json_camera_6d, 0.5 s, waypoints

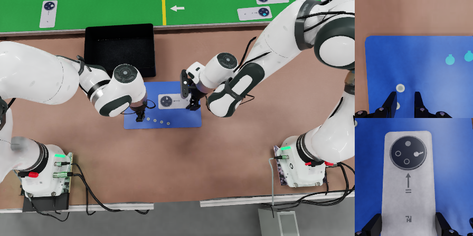R 48 -82 1099, -35 30 89, -5 -95 30, 73. L -155 -22 1052, 0 32 95, -3 -95 32, 27. Camera 1029, 0 -31 -95
{"right": {"position": [0.048, -0.082, 1.099], "rotation": [-0.937, -0.061, -0.343, -0.050, -0.951, 0.304], "gripper": 0.073}, "left": {"position": [-0.155, -0.022, 1.052], "rotation": [-0.999, 0.034, -0.009, -0.035, -0.947, 0.318], "gripper": 0.027}}

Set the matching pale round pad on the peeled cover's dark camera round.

{"right": {"position": [0.048, -0.082, 1.099], "rotation": [-0.937, -0.064, -0.343, -0.047, -0.951, 0.306], "gripper": 0.060}, "left": {"position": [-0.162, -0.007, 1.064], "rotation": [-0.999, 0.039, -0.017, -0.043, -0.949, 0.314], "gripper": 0.026}}
